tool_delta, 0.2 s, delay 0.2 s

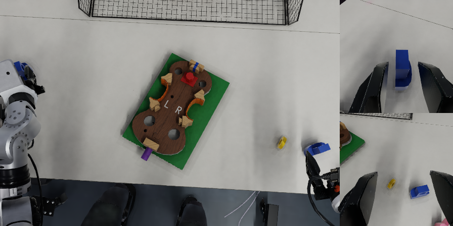R 284 654 76, -12 51 85, 99 0 14, 60. L -335 759 272, -32 51 80, 93 0 37, 32. Camera 823, 0 97 23, 100 0 0

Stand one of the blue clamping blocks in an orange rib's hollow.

R500500500500500500501 L497498512500501501499
